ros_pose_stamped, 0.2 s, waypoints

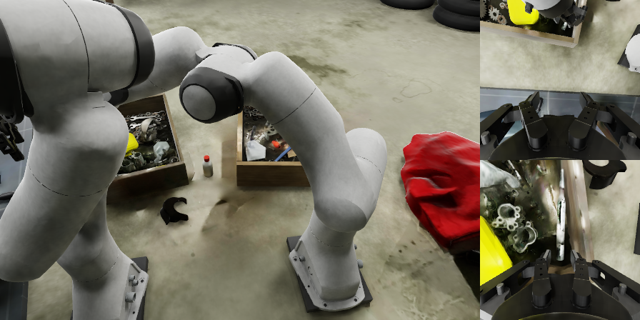R 345 330 105, -19 -8 -98, -98 2 19, 36. L 292 503 273, 0 0 -100, -94 -34 -1, 70. Camera -356 -4 794, 70 -10 -71, -14 -99 0
right_pose: {position: {x: 0.3451, y: 0.3301, z: 0.1047}, orientation: {x: 0.700, y: -0.706, z: -0.038, w: 0.099}}
right_gripper: {position: 0.0357}
left_pose: {position: {x: 0.2917, y: 0.5032, z: 0.2730}, orientation: {x: -0.819, y: 0.573, z: 0.000, w: 0.003}}
left_gripper: {position: 0.0698}

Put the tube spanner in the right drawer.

right_pose: {position: {x: 0.3437, y: 0.3344, z: 0.0898}, orientation: {x: 0.694, y: -0.712, z: -0.036, w: 0.099}}
left_pose: {position: {x: 0.2916, y: 0.5032, z: 0.2730}, orientation: {x: -0.819, y: 0.574, z: 0.000, w: 0.004}}
left_gripper: {position: 0.0697}
